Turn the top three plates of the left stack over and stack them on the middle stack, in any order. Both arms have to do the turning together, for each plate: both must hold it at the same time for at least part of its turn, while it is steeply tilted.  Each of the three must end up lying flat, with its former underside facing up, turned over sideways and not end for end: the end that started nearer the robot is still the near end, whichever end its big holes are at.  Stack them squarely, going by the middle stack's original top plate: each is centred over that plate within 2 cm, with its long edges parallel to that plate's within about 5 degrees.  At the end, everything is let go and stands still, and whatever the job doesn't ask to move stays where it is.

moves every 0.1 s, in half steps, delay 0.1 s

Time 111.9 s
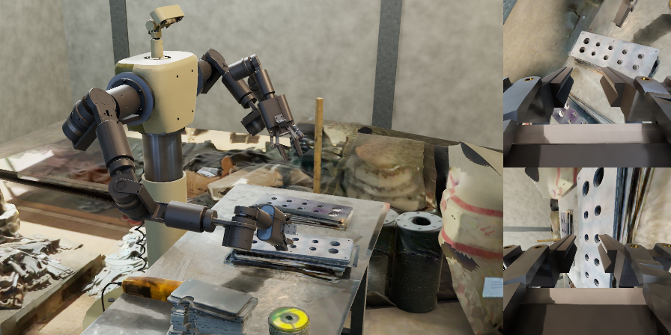C520 R528694630537556574486582445031e427646576 L533654689535582454406528478038e517636772

hold
hold
hold
hold
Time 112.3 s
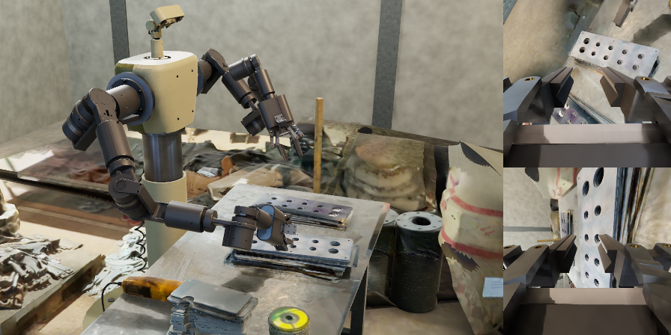C520 R528694630537556574486582445031e427646576 L533654689535582454406528478038e517636772

done
